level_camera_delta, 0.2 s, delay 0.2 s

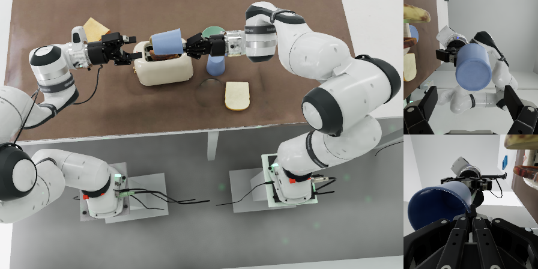R -93 877 559, -98 -11 -14, -11 99 -2, 3. L -219 843 542, 99 0 15, 0 -100 1, 88. Camera 1145, -1 96 27, 100 1 0

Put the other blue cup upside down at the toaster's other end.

R502501498500500499497 L542499506
